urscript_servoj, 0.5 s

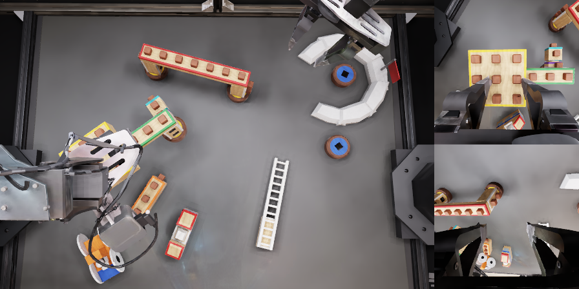R joints -50 3 11 22 72 61, 238 -152 190, -15 36 -92, -47 -85 -26, 50. L joints 0 -5 18 12 86 52, 58 184 193, 21 13 -97, 57 -82 1, 46. Camera 3 0 712, 14 0 -99, 0 -100 0
servoj([-0.8668, 0.0440, 0.1869, 0.3865, 1.2501, 1.0635]) # right
rq_move(27) # right
servoj([0.0005, -0.0938, 0.3172, 0.2139, 1.4962, 0.9096]) # left
rq_move(48) # left

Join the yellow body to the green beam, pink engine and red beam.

rq_move(25) # right
servoj([0.1071, -0.0696, 0.2553, 0.1521, 1.4419, 0.3347]) # left
rq_move(255) # left
